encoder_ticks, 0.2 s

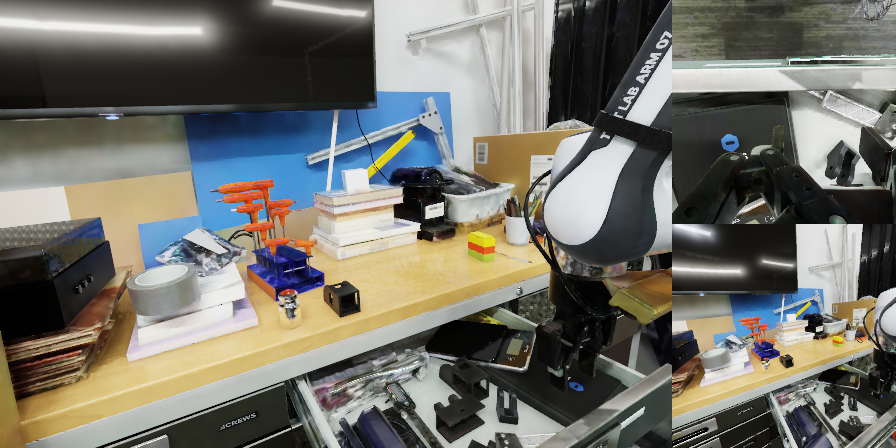R joints -3 -3 -9 -160 -3 158 -12, 366 -77 303, -1 -1 -100, -3 100 -1, 56. Camera 98 374 652, 91 -34 -23, -36 -93 -7
2014,2017,1941,222,2017,3847,1910,56

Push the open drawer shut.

1979,1951,1906,161,1996,3850,1849,55
